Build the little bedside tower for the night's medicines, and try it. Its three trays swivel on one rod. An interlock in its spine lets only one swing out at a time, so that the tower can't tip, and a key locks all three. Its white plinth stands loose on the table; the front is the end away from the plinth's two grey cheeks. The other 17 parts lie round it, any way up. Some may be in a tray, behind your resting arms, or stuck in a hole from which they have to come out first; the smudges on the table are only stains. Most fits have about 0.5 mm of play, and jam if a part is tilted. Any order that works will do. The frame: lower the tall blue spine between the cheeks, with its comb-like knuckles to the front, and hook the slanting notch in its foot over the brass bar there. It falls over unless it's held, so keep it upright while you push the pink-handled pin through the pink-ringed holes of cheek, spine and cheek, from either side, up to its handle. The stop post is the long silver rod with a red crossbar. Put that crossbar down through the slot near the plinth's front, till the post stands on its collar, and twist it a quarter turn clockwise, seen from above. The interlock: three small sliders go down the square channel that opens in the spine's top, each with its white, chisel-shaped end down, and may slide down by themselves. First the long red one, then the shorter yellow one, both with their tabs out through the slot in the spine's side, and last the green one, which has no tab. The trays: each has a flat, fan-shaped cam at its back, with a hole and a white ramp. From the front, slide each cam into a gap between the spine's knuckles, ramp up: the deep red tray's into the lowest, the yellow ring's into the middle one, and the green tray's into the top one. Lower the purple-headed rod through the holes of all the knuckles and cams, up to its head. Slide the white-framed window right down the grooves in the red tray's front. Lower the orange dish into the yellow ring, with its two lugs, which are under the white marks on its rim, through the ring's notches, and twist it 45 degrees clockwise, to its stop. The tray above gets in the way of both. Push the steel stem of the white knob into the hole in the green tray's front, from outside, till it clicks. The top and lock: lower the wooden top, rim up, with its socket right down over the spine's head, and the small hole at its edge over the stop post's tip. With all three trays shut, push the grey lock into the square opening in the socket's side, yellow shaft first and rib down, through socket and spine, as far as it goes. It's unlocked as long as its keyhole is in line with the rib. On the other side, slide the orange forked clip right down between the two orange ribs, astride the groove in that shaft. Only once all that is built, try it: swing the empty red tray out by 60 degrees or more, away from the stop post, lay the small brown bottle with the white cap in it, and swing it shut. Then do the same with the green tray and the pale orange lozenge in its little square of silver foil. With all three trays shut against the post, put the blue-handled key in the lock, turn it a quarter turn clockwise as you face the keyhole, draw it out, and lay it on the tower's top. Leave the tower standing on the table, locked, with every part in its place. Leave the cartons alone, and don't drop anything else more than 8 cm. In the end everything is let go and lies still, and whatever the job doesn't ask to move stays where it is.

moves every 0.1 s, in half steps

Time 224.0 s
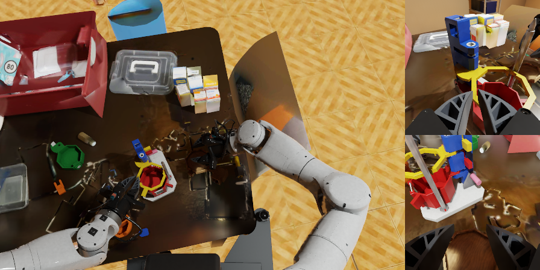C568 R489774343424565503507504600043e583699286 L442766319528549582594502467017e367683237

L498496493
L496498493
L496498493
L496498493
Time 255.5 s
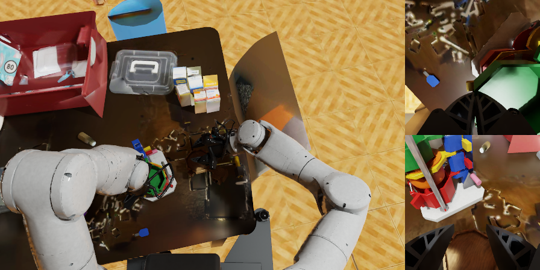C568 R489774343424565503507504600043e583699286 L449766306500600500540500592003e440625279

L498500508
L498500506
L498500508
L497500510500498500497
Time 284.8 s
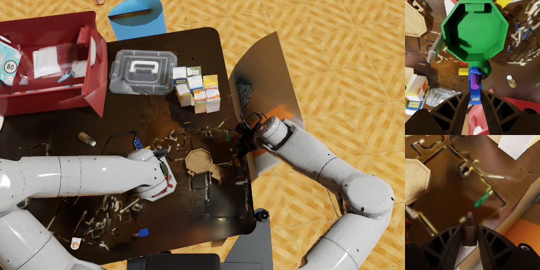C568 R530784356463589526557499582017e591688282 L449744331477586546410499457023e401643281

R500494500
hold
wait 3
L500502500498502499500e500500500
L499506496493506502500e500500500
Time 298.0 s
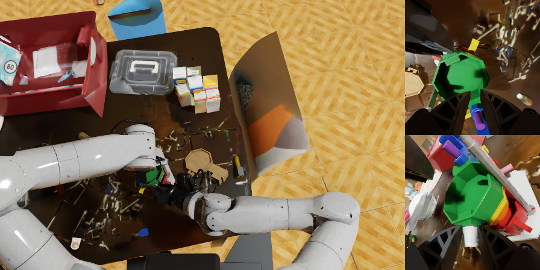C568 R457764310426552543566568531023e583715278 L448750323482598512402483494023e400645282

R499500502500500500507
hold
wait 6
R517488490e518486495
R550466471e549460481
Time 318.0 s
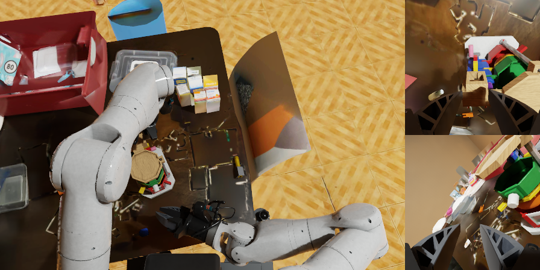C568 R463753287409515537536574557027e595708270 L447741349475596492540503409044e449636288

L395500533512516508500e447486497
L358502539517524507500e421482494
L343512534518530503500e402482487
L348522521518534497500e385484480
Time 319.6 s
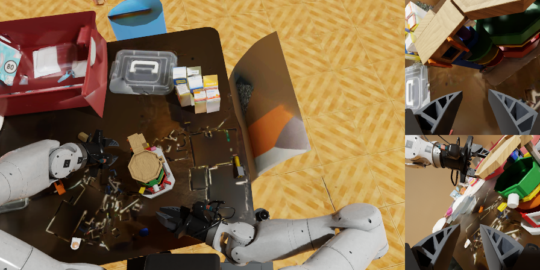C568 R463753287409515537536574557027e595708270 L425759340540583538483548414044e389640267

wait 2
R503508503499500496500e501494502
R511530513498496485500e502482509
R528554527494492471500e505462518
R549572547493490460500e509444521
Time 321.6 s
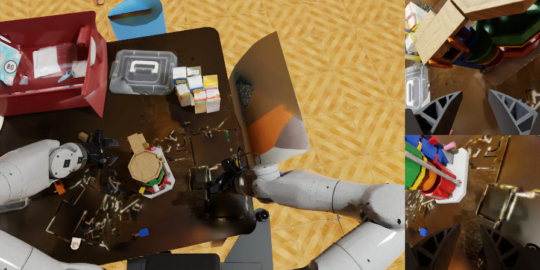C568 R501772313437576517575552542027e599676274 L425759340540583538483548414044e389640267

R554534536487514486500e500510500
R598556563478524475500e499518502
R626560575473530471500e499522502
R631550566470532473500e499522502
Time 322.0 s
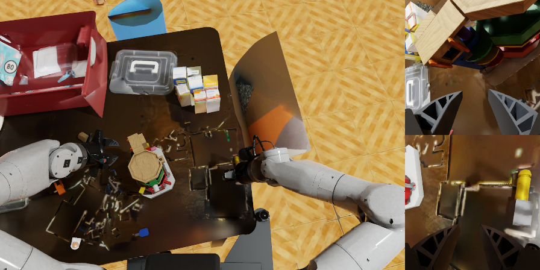C568 R522783323454588511588543519027e599679274 L425759340540583538483548414044e389640267

R613534549474528480500e500520500
R572518531484518489500e500514500
R529506515495508496500e500506500
R505500504
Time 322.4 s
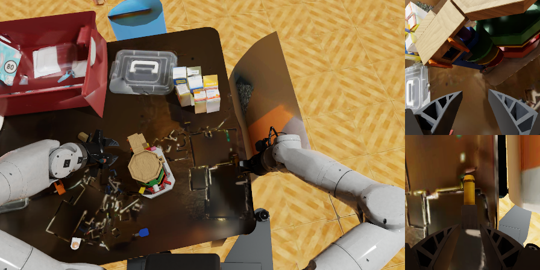C568 R534786328461592507592538506027e599682274 L425759340540583538483548414044e389640267

hold
hold
hold
R495510503500498500510
R489522503500498500510
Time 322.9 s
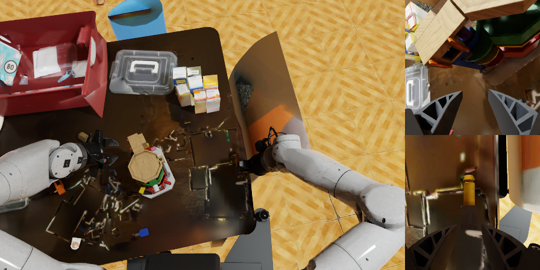C568 R534788329461592506592539506033e598682275 L425759340540583538483548414044e389640267

R487526502500500500506
R487526502
R489524503
R493516502
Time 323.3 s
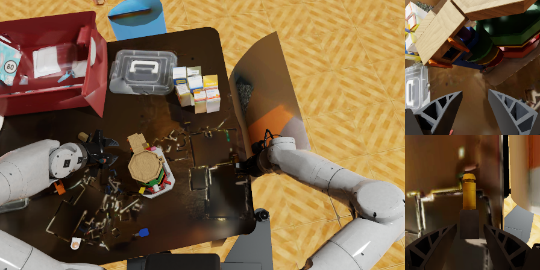C568 R531792329461592506592539506036e596685278 L425759340540583538483548414044e389640267

R493516504
R491518504
R489516501
R493512502
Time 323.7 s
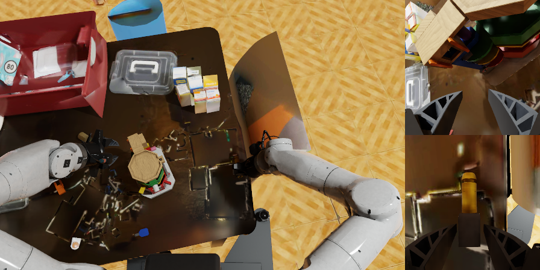C568 R530795329461592506592539506036e594686279 L425759340540583538483548414044e389640267

R495508503
R497504503500498500463
R499502504500498500463
R499500502500498500477
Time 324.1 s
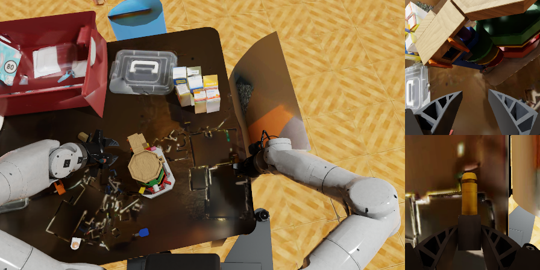C568 R530796329461592506592539506024e593686280 L425759340540583538483548414044e389640267

R500500500500500500477
R500500500500500500477
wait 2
R498492499
R498486499
R499476502
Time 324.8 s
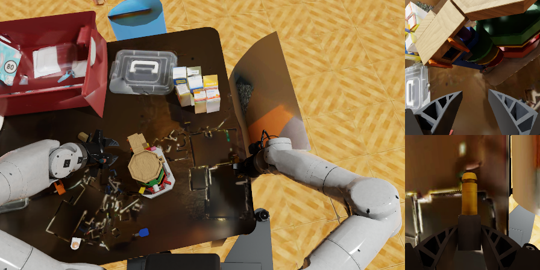C568 R530795329461592505592539506024e594686279 L425759340540583538483548414044e389640267

R499470504
R499466504
R498468501
R499472502
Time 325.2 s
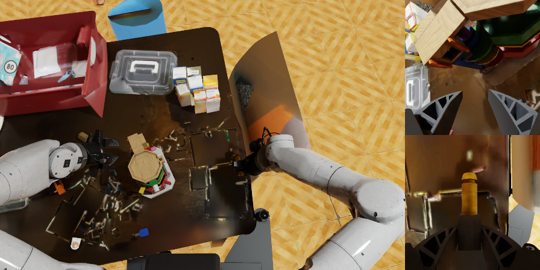C568 R530789329461592505592539506024e596683278 L425759340540583538483548414044e389640267

R499484502
R499494502
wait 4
R496498507502498499490e497498503
R489498524508496500490e490498512
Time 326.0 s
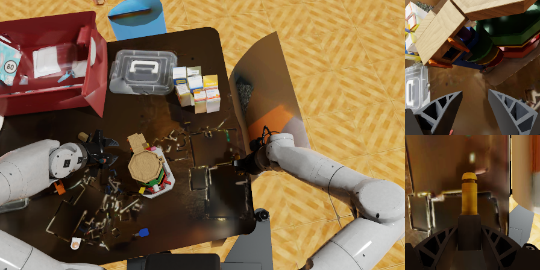C568 R529787330461592507592539507024e595682278 L425759340540583538483548414044e389640267

R476496547516490502490e479494523
R467492565522486502490e467492534
R454486581526480503490e454490543
R439478591532472505490e444486551
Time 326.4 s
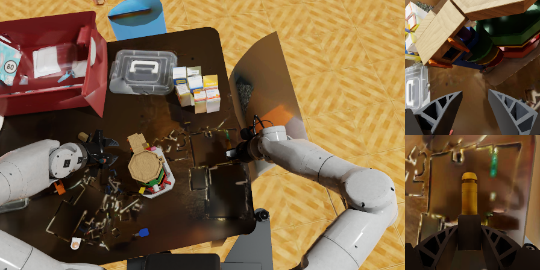C568 R520784344456588517588539525024e588680285 L425759340540583538483548414044e389640267

R428470594536464504490e433484554
R412462589537456502490e423480553
R400454580537448500490e412478552
R390448564537440500490e406476546
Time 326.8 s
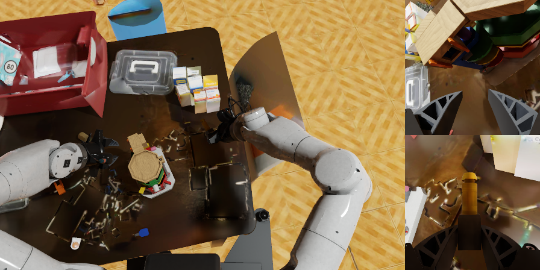C568 R501776361446581523572530563024e572676295 L425759340540583538483548414044e389640267

R387444545536434498490e399474540
R389446525533428493490e396474531
R396450506529424485490e393474524
R410456493526424480490e394476516
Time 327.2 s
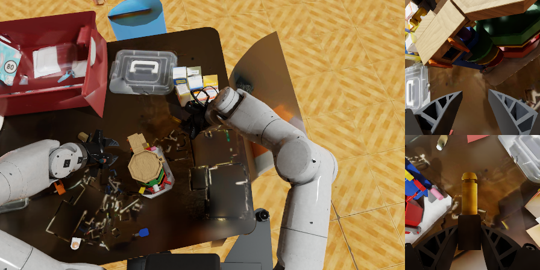C568 R479765364441581510529510595024e552671301 L425759340540583538483548414044e389640267

R426460483523428477490e398476506
R444466476518432472490e404478500
R459468476515438469490e410482493
R474470482515446469490e420486490
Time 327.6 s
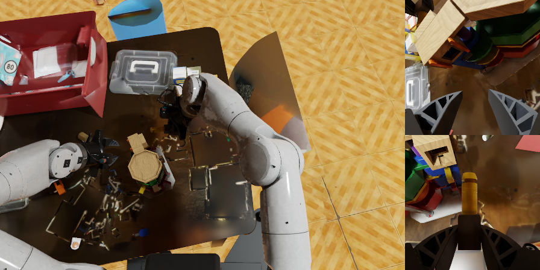C568 R469758359458590495481497598024e533667301 L425759340540583538483548414044e389640267

R485472485513454470490e433486487
R493476490510464474490e446490487
R495482495507474481490e460494489
R499488498505486489490e477496493
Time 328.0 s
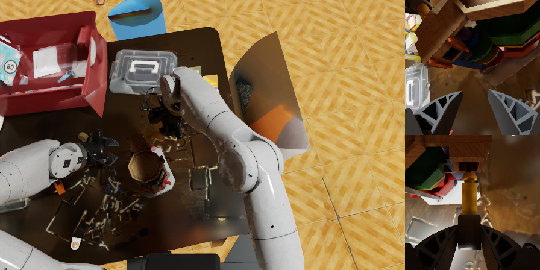C568 R467753357474596492459497591024e523666299 L425759340540583538483548414044e389640267

R501494502504494495490e490498497
hold
hold
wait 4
R491504493e494502498
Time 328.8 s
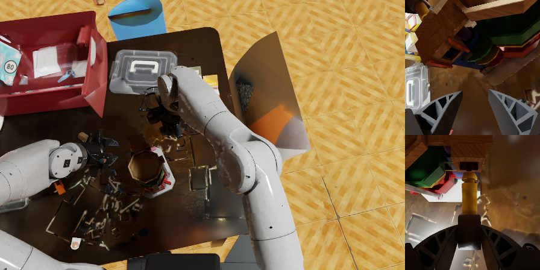C568 R467753357475597492457496590024e522665298 L425759340540583538483548414044e389640267

R471506484501500498490e483502495
R464506479e479502494
R477502487e487502496
R493500496
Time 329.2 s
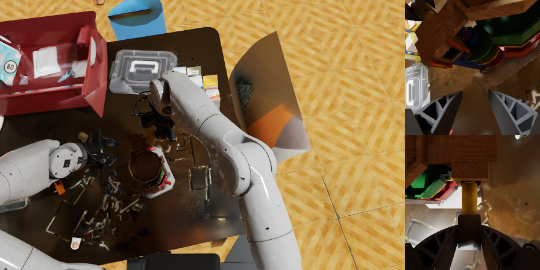C568 R463754354476597493457496590024e520665297 L425759340540583538483548414044e389640267

hold
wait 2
R499498502501502498504
hold
R498498499
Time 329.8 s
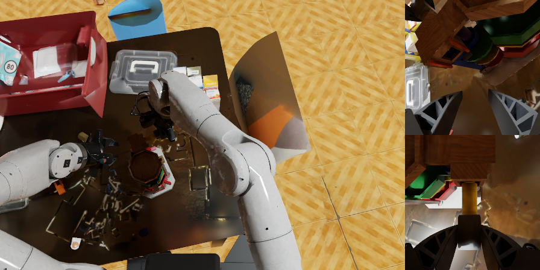C568 R463753354477597493457496590024e519665297 L425759340540583538483548414044e389640267

R496498499
R494498498
R492500498
R493500496
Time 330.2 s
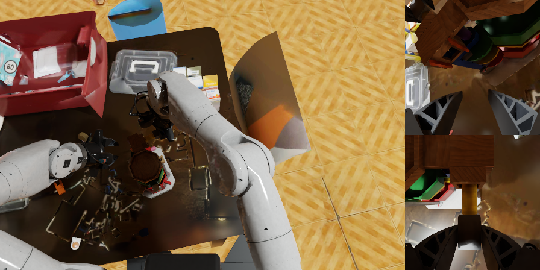C568 R462753354477597493457496590024e519666297 L425759340540583538483548414044e389640267

R491500493e510502503
R491500495e509504505
R491502493
hold
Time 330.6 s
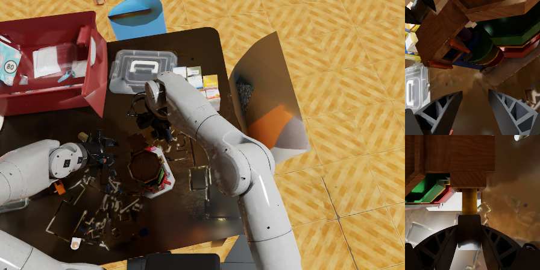C568 R461753353478597493457496590024e519666297 L425759340540583538483548414044e389640267

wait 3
R500500500
hold
R494500498
R491500495
R489500495
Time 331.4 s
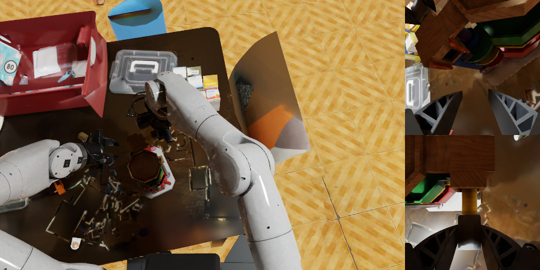C568 R460753353478597493458497591024e519667298 L425759340540583538483548414044e389640267

R487500494
R486500492e506502502
R489500495e508502502
R493500496
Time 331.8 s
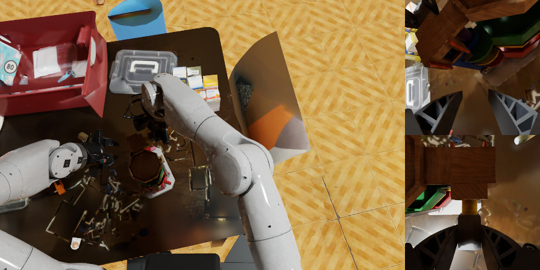C568 R458753352477597493457496590024e519668298 L425759340540583538483548414044e389640267

R494500498
R495500496
R493500496
R493500496
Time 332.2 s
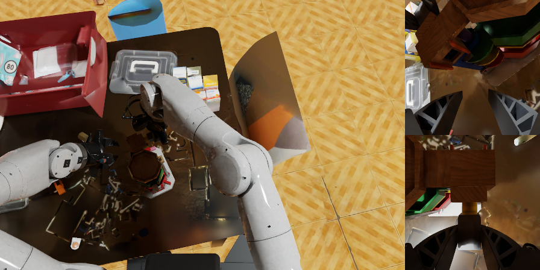C568 R457753352477597493458497591024e518668298 L425759340540583538483548414044e389640267

R491500495
R491500495
R491500495e507504504
R493500496e509506505
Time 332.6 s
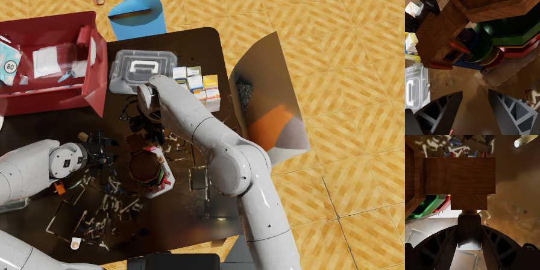C568 R455753351478597493457496590024e518668297 L425759340540583538483548414044e389640267

R495500496
hold
hold
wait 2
R499500502502500499500
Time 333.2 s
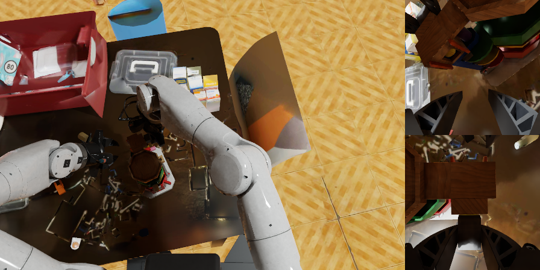C568 R455754351477597493458496590024e518669298 L425759340540583538483548414044e389640267

R498500501503500497500
hold
hold
R500500500
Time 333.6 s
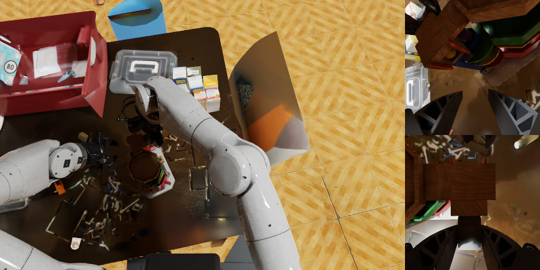C568 R454753350478597494457496590024e517669297 L425759340540583538483548414044e389640267

R496500499
R492500498
R494500498
hold
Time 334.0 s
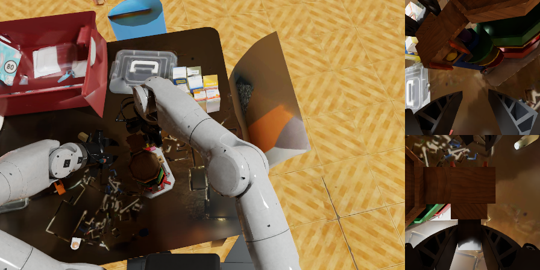C568 R453753350479598494457496590024e517669297 L425759340540583538483548414044e389640267

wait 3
R496502499
R495502496
R491502495
R490502493498500499500
R488502492
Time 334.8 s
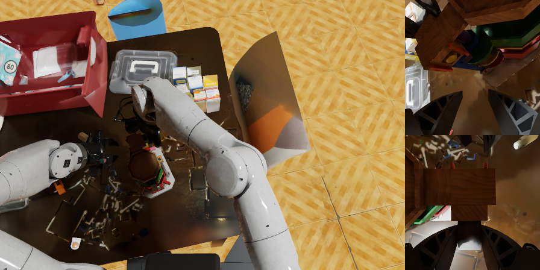C568 R452753350479598494458496591024e516670297 L425759340540583538483548414044e389640267

R488502492
R491502493
R493502494
R493502494
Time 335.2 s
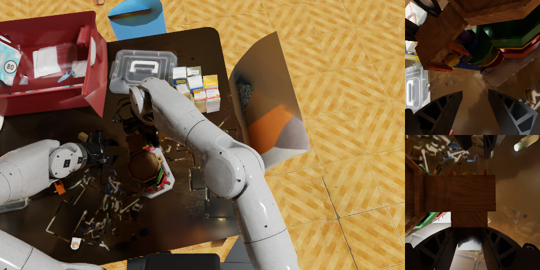C568 R451753350479598494458496591024e515670297 L425759340540583538483548414044e389640267

R493502494
R495502495e503510503
R495500495e503510503
R495502495
R495502495
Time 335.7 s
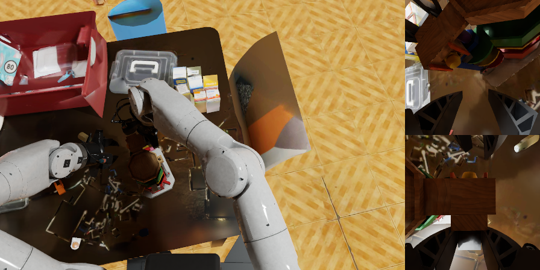C568 R451753349479598494458496591024e515671297 L425759340540583538483548414044e389640267

hold
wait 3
R498500499499500498500
R500500500
hold
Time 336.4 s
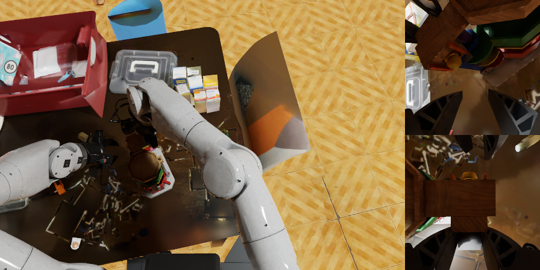C568 R451753349480598493458498591024e514672296 L425759340540583538483548414044e389640267

hold
R499500502
R498500499
hold
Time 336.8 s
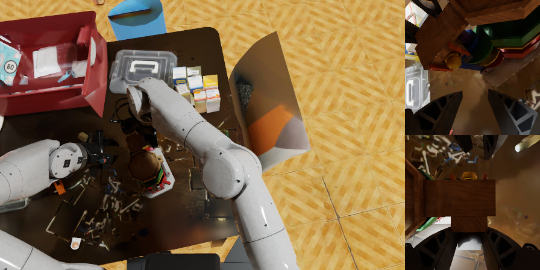C568 R451753349480598493458498591024e514672296 L425759340540583538483548414044e389640267

hold
hold
hold
R496500499
R494500498
R496500499
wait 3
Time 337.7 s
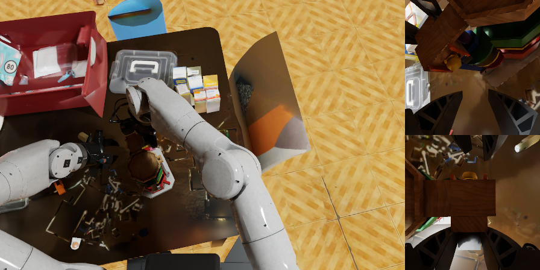C568 R450753349480598494458497591024e513672296 L425759340540583538483548414044e389640267

R499500498500500500514
R499500498500500500509
R500500500498500499505
hold
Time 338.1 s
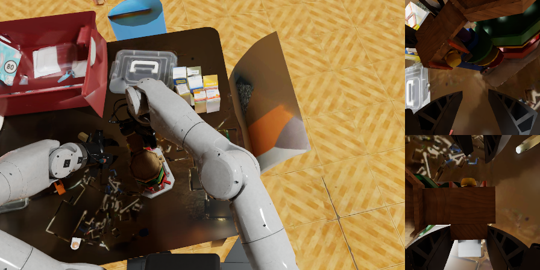C568 R449754348480598493458498591034e513673296 L425759340540583538483548414044e389640267

R501498502
R503498503
R503498503
R505498504
R505498504
R505498504
R505498504
R505498504
R505498504
R505498504
R505498504
R503498503
hold
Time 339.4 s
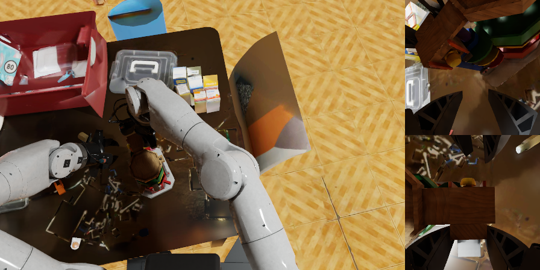C568 R450754348480598492458498591034e513672296 L425759340540583538483548414044e389640267

R507476504e512482503
R517434507e524460505
R516420509e528454504
R507454506e516472501
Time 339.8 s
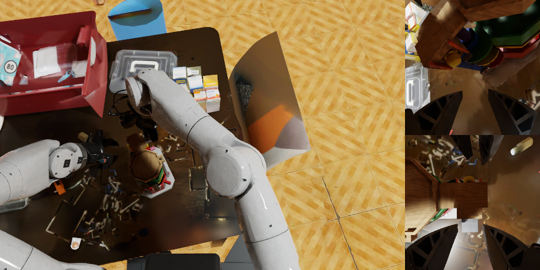C568 R452743350480598493458498591034e516667296 L425759340540583538483548414044e389640267

R500490500
hold
hold
hold
R501502502501500504500e512496503
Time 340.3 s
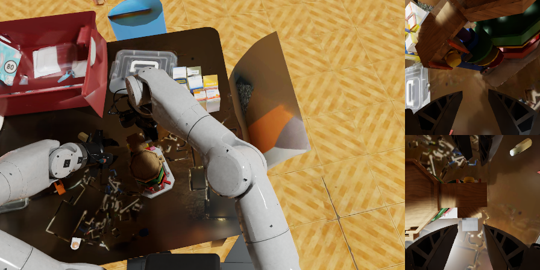C568 R452743350480598493458498591034e517667297 L425759340540583538483548414044e389640267

R510510509501500511500e533492509
R522520519503500520500e560492517
R530524519503502528500e584490520
R532520511500506535500e599490518
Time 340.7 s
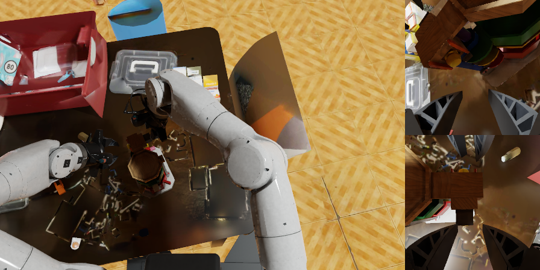C568 R455746353463593495459489591034e529665299 L425759340540583538483548414044e389640267

R530512504499510539500e605490511
R527502499499514539500e605494503
R523494494500516537500e595496496
R515486490499514531500e577496493
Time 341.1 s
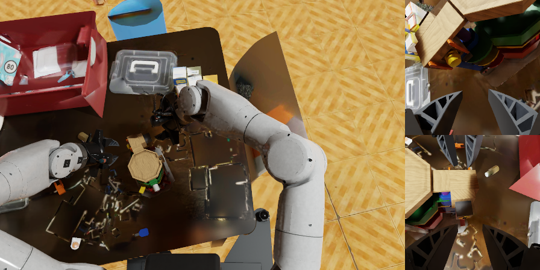C568 R459746353439579501473478594034e548664300 L425759340540583538483548414044e389640267

R513490491499510518500e547498495
R505494495498504508500e520500497
hold
hold
